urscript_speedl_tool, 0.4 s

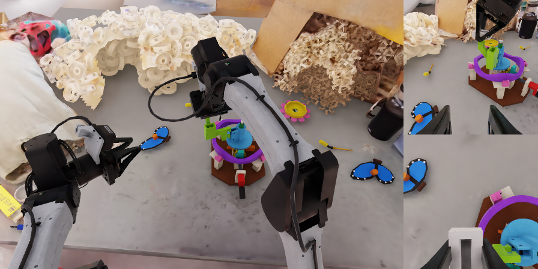R 15 540 516, -14 88 46, 96 -1 29, 23. L -169 528 386, 73 18 67, 68 0 -74, 33. Camera 752, 0 78 62, 100 0 0

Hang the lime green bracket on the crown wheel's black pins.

speedl(in_tool([0.000, 0.011, 0.000, -0.01, 0.00, 0.00]), a=5) # right
rq_move(255) # right
speedl(in_tool([0.000, 0.000, 0.000, 0.00, 0.00, 0.00]), a=5) # left
rq_move(166) # left
